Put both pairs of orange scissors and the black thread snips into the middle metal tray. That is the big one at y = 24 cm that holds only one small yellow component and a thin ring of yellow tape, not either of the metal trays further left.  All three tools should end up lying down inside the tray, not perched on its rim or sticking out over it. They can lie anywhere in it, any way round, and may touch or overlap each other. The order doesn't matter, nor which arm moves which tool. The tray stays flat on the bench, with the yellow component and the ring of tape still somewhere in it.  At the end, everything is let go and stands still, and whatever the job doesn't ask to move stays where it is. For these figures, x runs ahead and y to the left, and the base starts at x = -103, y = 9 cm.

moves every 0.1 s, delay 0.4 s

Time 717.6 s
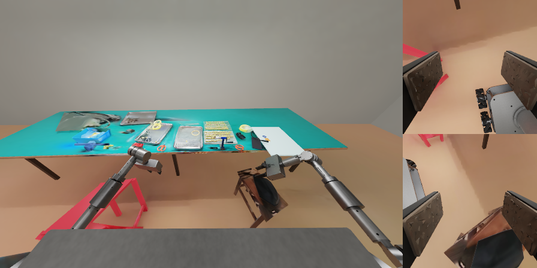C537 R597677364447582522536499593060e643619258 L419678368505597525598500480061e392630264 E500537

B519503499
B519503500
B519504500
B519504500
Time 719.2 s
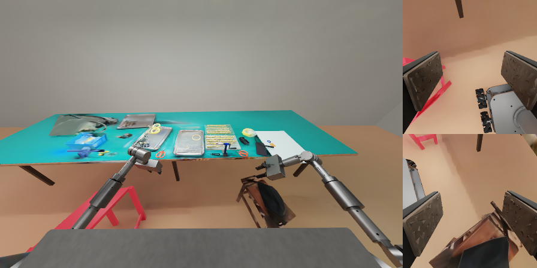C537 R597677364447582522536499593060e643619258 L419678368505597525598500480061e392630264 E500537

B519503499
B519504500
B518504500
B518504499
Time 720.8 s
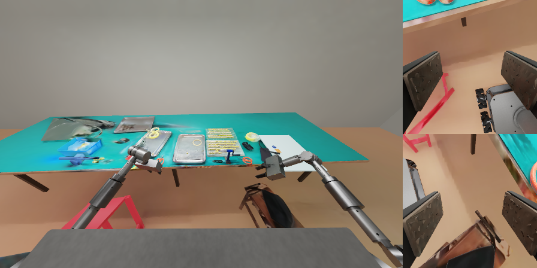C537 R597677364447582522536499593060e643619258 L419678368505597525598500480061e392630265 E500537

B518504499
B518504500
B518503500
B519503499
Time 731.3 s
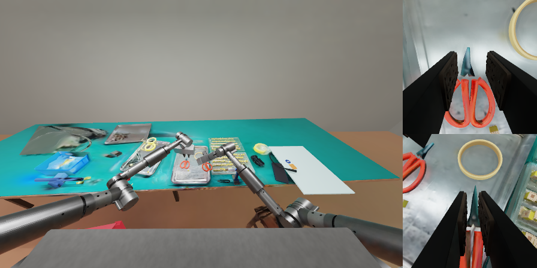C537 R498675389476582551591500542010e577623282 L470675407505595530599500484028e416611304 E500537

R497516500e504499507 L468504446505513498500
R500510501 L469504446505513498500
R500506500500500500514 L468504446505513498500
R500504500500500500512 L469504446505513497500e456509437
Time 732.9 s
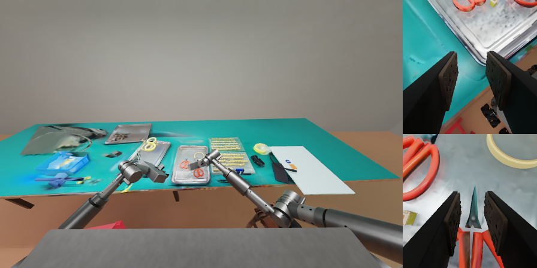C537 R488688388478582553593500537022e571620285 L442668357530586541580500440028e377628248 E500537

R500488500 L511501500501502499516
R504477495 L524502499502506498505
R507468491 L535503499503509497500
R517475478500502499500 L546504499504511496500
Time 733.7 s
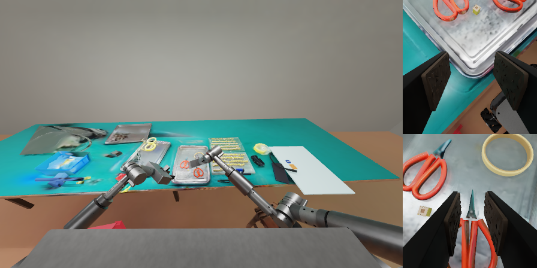C537 R492676384479582553593500536022e575623280 L456670357539583541572500431044e380629250 E500537

R550498457500504499500 L557504498504514494500
R554500461500504500500 L557503499504513494500
R557502464500504500500 L557503499503513494500
R559502468500504500500 L557504499503514495500
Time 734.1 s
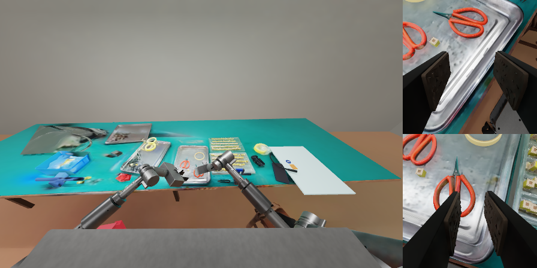C537 R508672365483583553595500531022e586629265 L479673356552577536557500418044e385629257 E500537

R560502469500504500500 L557503500503514494500
R560502471501504499500 L557504501502513494500
R560502472501504499500 L556505502501513494500
R553502476500503500500 L549509503501510495500
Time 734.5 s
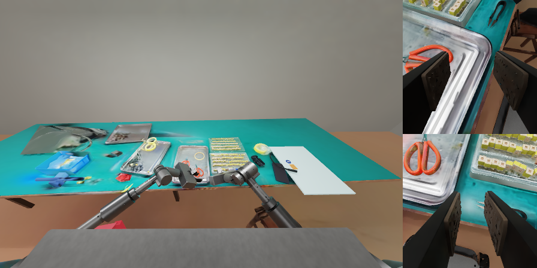C537 R531672350486583554597500525022e602631245 L503675355565571528539500408044e392629267 E500537

R546502480500502500500 L541514505501507497500
R531501487e518487475 L527513503500504499500
R520501491500501499500e508492482 L517509503
R508501496 L507505501
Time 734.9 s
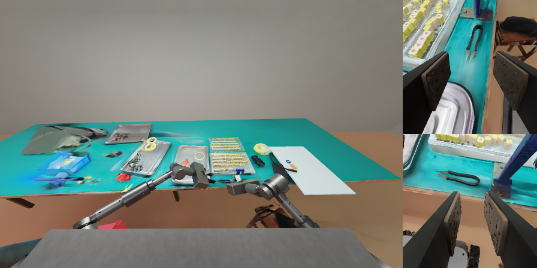C537 R554672339489583555598500520022e618627229 L526678355574565517522500402044e401626279 E500537

L502501500
hold
hold
hold
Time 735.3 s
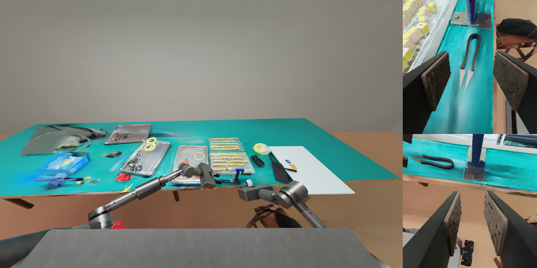C537 R564672335490582556598499519022e625623220 L533684356575564514518499402044e408623285 E500537

L504504502501500500493
L508508504501500500493
L509510505
L510510505
L508509503
L507506501e502495508
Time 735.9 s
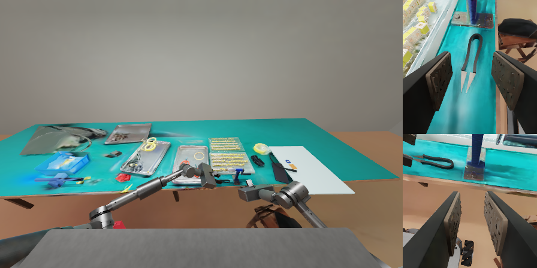C537 R564672335490582556598499519022e625623220 L535685357575564514518501402038e410623286 E500537

L504503500500500499462e499497507
L501501501501500500462
L499501501500500500481
L500500500500500500483
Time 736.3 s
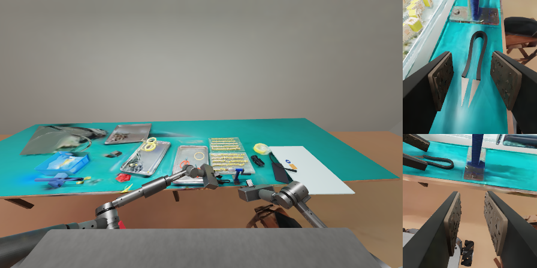C537 R564672335490582556598499519022e625623220 L538688358576564514518501402038e413621287 E500537

L500500500500500500483
L500500500500500500483
L494495502
L488490504
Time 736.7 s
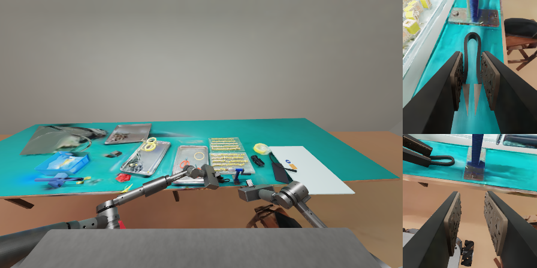C537 R564672335490582556598499519022e625623220 L539688358576563514518501402017e412621289 E500537

L479477507
L472467509
L477473508
L485483505
L493492502
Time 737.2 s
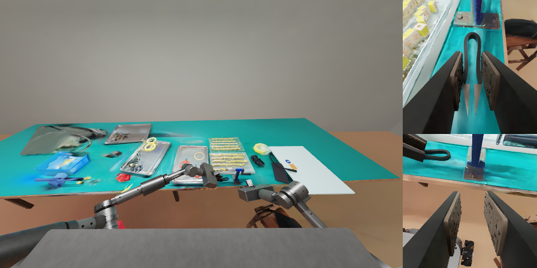C537 R564672335490582556598499519022e625623220 L535683360576563514518500402017e408621289 E500537

L498497501
hold
hold
L492501500
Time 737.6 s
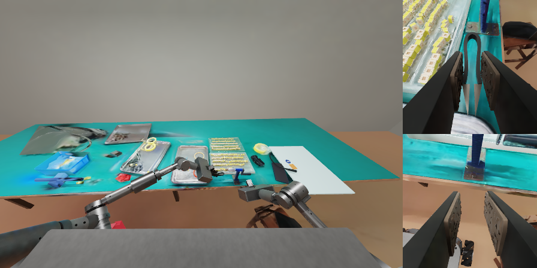C537 R564672335490582556598499519022e625623220 L528674362576563515518501402017e402621290 E500537

L485501501
L467501504500498500490
L452500505
L437502507499497500490
L430503508499496500490
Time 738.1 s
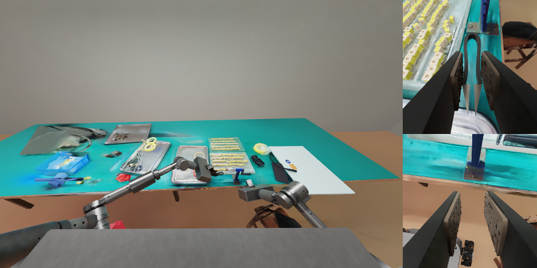C537 R564672335490582556598499519022e625623220 L525675363576563515518501402017e398622288 E500537

L427502508500496501490
L428502508499496501490
L438506507499497500490
L448510505500497500490
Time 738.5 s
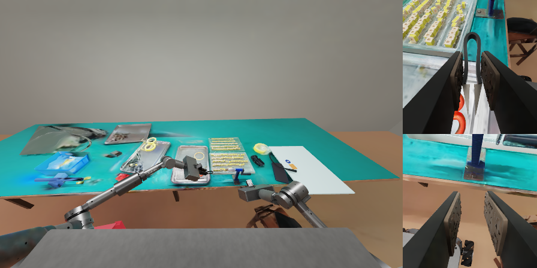C537 R564672335490582556598499519022e625623220 L501674365576563518522501402017e384622283 E500537

L466519503e491502486
L482528501e503504491
L493522500
L498514500
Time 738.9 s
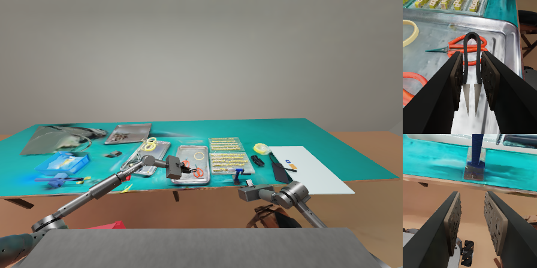C537 R564672335490582556598499519022e625623220 L475676369575563521526501404017e370622277 E500537

L500508500500500500514
L501504500500500500512
L501501500500500500505
hold
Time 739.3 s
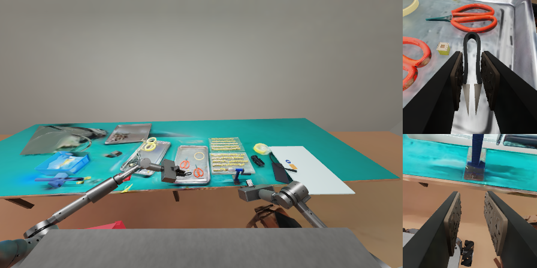C537 R564672335490582556598499519022e625623220 L470684368574564521527501404017e369622274 E500537

hold
hold
L499494500
L498488500
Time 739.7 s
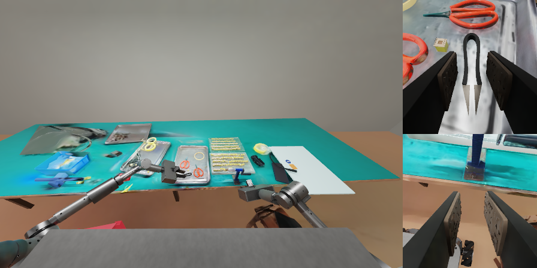C537 R564672335490582556598499519022e625623220 L470686368574564521527501404029e369622274 E500537

L492474498
L486463496
L478462495
L474465493
L479476495
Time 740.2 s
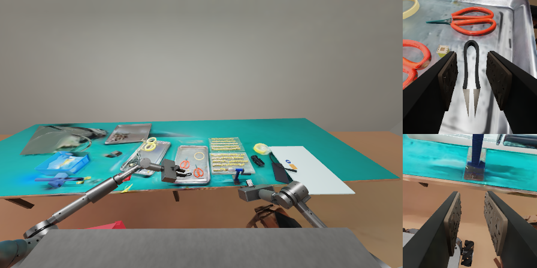C537 R564672335490582556598499519022e625623220 L470679368575563521527500404028e367622273 E500537

L487486497
L494494499
L498499499
hold
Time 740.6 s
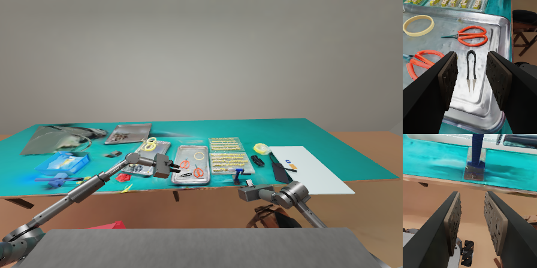C537 R564672335490582556598499519022e625623220 L461665366575563522527501404028e360619271 E500537

hold
hold
hold
hold
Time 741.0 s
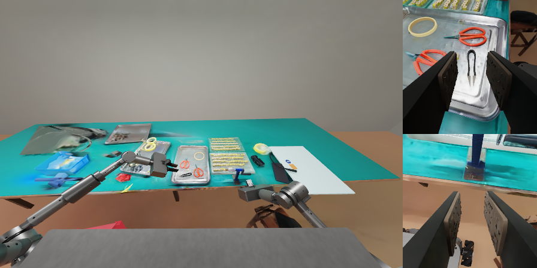C537 R564672335490582556598499519022e625623220 L459664366574563521527501404028e358618270 E500537

hold
hold
hold
hold
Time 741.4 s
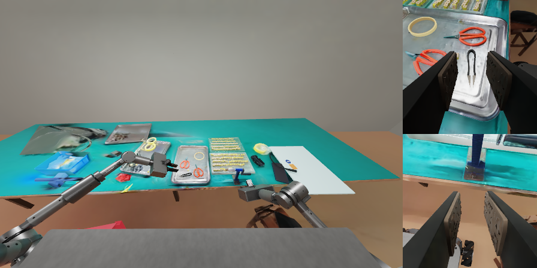C537 R564672335490582556598499519022e625623220 L459664366574563521527501404028e358618270 E500537

hold
hold
hold
hold
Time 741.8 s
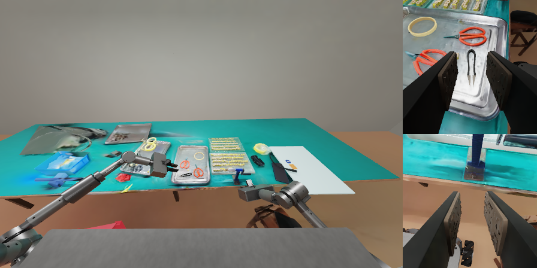C537 R564672335490582556598499519022e625623220 L459664366574563521527501404028e358618270 E500537

hold
hold
hold
hold
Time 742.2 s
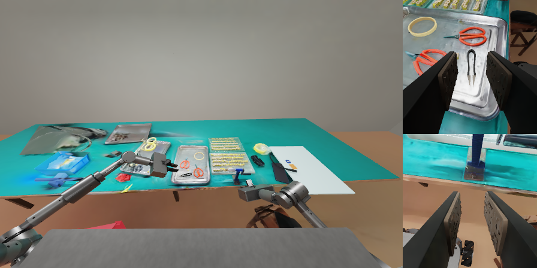C537 R564672335490582556598499519022e625623220 L459664366574563521527501404028e358618270 E500537

done
